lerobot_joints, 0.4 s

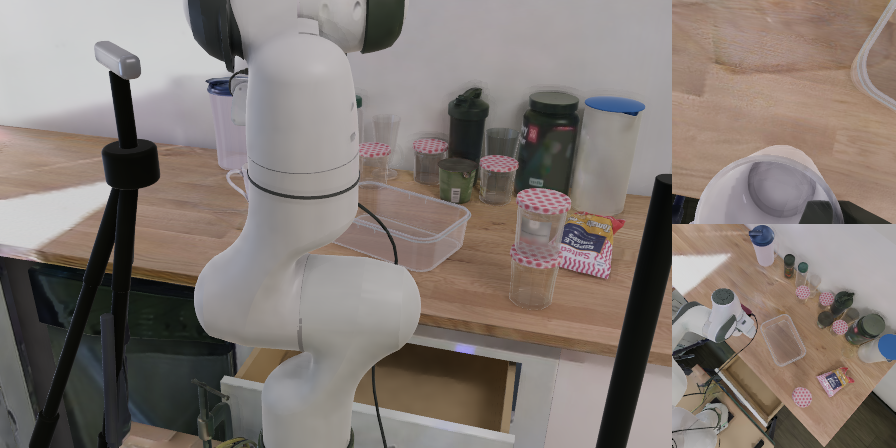R joints 9 -7 11 -121 3 109 56, 454 188 180, -12 2 -99, 15 -99 -3, 7. Camera -612 -202 620, 87 24 -43, 27 -96 0
{"j1.pos": 8.8, "j2.pos": -7.3, "j3.pos": 11.4, "j4.pos": -120.8, "j5.pos": 3.4, "j6.pos": 109.2, "j7.pos": 55.9, "grip.pos": 8}

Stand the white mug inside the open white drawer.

{"j1.pos": 7.9, "j2.pos": -19.3, "j3.pos": 9.4, "j4.pos": -134.8, "j5.pos": 4.7, "j6.pos": 112.7, "j7.pos": 54.3, "grip.pos": 0}
